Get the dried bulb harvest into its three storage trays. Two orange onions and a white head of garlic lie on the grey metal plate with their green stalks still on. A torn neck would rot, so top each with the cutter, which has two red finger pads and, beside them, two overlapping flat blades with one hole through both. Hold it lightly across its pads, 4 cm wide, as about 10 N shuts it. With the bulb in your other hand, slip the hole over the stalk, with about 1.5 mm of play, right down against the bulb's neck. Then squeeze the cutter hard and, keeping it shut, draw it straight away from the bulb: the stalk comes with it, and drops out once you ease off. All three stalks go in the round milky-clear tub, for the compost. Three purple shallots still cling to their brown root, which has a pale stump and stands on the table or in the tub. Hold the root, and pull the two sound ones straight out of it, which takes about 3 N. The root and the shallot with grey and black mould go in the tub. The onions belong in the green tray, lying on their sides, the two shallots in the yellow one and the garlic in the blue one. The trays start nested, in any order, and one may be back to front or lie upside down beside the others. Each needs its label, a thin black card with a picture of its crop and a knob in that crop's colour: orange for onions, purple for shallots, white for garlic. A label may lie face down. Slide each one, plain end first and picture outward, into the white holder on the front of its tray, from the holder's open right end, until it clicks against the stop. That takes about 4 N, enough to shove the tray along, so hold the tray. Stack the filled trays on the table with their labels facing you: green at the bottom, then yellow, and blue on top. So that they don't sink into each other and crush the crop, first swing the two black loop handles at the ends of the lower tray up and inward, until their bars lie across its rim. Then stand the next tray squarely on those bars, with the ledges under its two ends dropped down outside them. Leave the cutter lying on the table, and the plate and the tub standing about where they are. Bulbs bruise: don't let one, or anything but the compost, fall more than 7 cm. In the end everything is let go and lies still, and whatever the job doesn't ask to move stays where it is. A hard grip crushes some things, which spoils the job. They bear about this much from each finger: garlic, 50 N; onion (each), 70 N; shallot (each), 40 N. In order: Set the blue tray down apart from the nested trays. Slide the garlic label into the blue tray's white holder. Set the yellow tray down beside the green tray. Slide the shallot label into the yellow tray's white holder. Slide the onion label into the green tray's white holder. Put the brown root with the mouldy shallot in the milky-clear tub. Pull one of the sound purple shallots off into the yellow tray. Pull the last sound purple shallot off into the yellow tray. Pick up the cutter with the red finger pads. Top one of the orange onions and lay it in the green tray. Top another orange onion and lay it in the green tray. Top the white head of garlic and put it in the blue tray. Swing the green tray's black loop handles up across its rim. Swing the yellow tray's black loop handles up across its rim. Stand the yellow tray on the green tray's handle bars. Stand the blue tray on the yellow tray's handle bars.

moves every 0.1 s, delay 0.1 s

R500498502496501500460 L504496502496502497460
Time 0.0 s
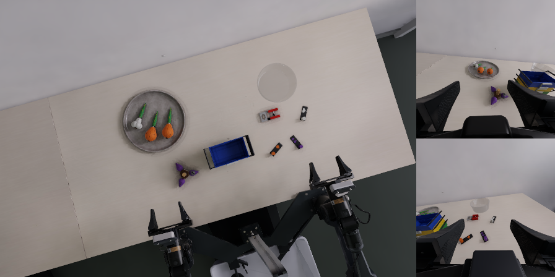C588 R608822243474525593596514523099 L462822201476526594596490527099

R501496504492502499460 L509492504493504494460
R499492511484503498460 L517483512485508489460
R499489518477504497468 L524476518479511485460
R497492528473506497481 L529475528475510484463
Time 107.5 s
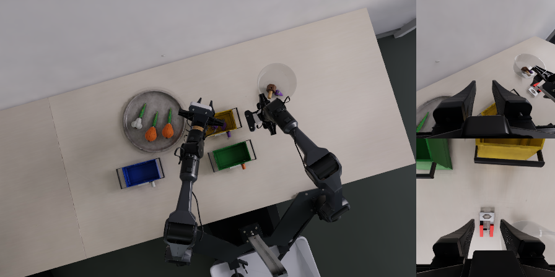C588 R559860286501600500471501596055 L499819297518559579597504475033

R503526501
R502523502
R502519503
R501514503
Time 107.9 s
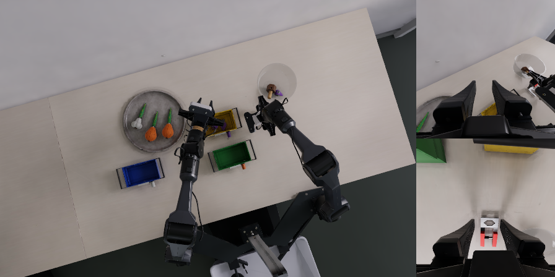C588 R559868286502600499470502595055 L499819297518559579597504475033

R501509503
R502505503
R502503502
R502503502
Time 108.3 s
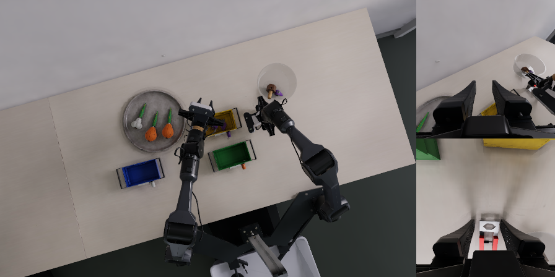C588 R559870286502600499470501595055 L499819297518559579597504475033

R502503502
R502502502501502501480
R502502502500502501480
R501501501500501501491
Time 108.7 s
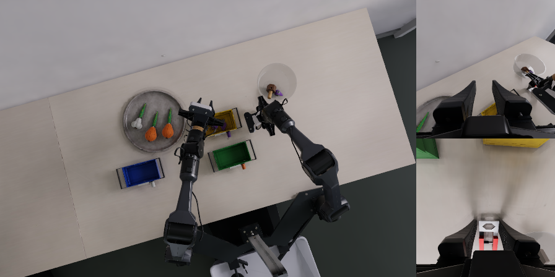C588 R559870286501600499471501596040 L499819297518559579597504475033

hold
hold
hold
R501501501500500500506
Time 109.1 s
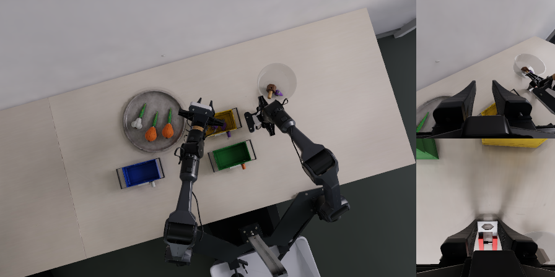C588 R559870286501600499471501596040 L499819297518559579597504475033

hold
R501493500
R500485500
R501478500
R499472500
R498474501
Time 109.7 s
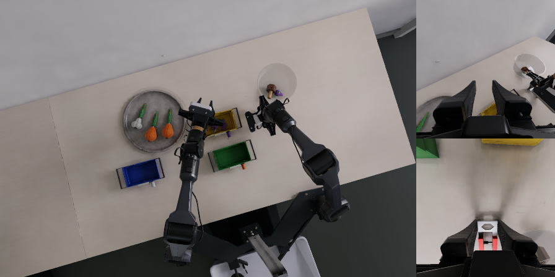C588 R560868286501600498472502596040 L499819297518559579597504475033

R497480502
R497485501
R497488501
R497488501
